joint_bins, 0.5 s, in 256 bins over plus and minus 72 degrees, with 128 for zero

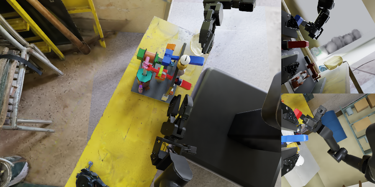R joints -51 -66 86 -92 41 -67 -33, 242 -97 256, -13 99 1, 43 5 90, 35. L joints 126 117 57 -102 -79 19 51, 226 71 147, 12 -99 0, 47 5 -88, 36. Camera 314 268 913, 9 -18 -98, -90 -44 0

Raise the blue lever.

128 128 128 129 129 127 127 110 128 125 127 129 128 127 132 112
